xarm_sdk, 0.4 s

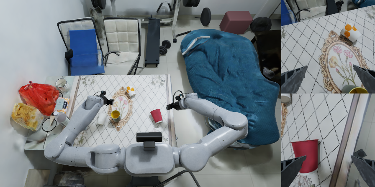R 409 -203 118, 18 40 -90, 21 -91 -36, 82. L 456 289 194, 55 -16 -82, -28 -96 0, 83. Camera -103 35 1315, 48 0 -88, -1 -100 -1
right.set_servo_cartesian([409.3, -203.1, 117.8, -158.0, -14.2, 7.4])
right.set_gripper_position(844)
left.set_servo_cartesian([456.5, 289.1, 193.6, -179.8, -35.0, -16.6])
left.set_gripper_position(850)

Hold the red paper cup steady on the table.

right.set_servo_cartesian([396.4, -144.4, 111.0, -164.3, -2.1, 15.2])
